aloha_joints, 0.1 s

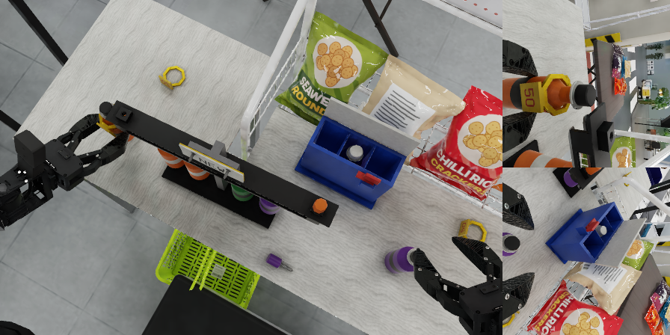R joints -82 -90 90 -135 -82 36 -2, 416 -205 209, 51 49 -71, 70 -71 1, 61. L joints 58 65 11 -106 56 -24 1, 381 417 90, 90 -21 -37, -23 -97 0, 46. Camera 208 27 975, 23 12 -96, 46 -89 0
[1.016, 1.142, 0.188, -1.851, 0.978, -0.423, 0.015, 0.49, -1.429, -1.563, 1.579, -2.348, -1.433, 0.623, -0.035, 0.65]

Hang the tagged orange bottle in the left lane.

[1.018, 1.142, 0.189, -1.858, 0.976, -0.423, 0.019, 0.38, -1.429, -1.563, 1.579, -2.348, -1.433, 0.623, -0.035, 0.66]
